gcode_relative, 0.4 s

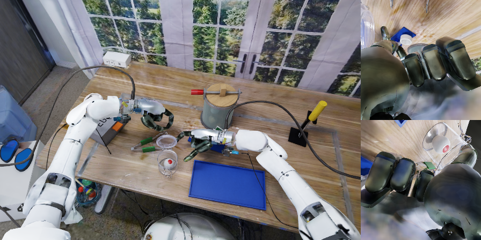R 482 91 77, -57 58 -58, -81 -54 25, 90, tips -46 -117 242, -44 -226 241, -13 -141 144, 13 -141 142, 25 -150 134. L 549 167 127, -20 -46 -86, 91 -41 1, 0, tips -29 161 230, -31 170 229, -10 148 141, 10 148 135, 28 157 124. Camera 38 19 895, 59 11 -80, 19 -98 0

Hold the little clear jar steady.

T1 G91 G1 X-0.1 Y-0.8 Z-6.0 A0.0 B0.0 C-0.2 S92.7
T2 G91 G1 X0.3 Y-0.1 Z-0.1
